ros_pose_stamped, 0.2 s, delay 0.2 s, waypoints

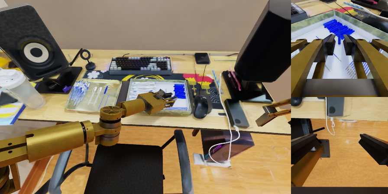R 433 -451 141, 1 3 -100, 1 -100 -3, 91. L 634 -146 24, 61 -58 -53, -69 -73 1, 19. Camera 201 -53 558, 62 6 -78, 7 -100 -3
right_pose: {position: {x: 0.4333, y: -0.4508, z: 0.1414}, orientation: {x: -1.000, y: -0.004, z: -0.007, w: 0.013}}
right_gripper: {position: 0.0906}
left_pose: {position: {x: 0.6345, y: -0.1465, z: 0.0239}, orientation: {x: 0.814, y: -0.321, z: 0.449, w: 0.181}}
left_gripper: {position: 0.0192}

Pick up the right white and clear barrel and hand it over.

right_pose: {position: {x: 0.4331, y: -0.4505, z: 0.1414}, orientation: {x: -1.000, y: -0.003, z: -0.007, w: 0.012}}
left_pose: {position: {x: 0.6242, y: -0.1421, z: 0.0389}, orientation: {x: 0.814, y: -0.320, z: 0.449, w: 0.184}}
left_gripper: {position: 0.0202}
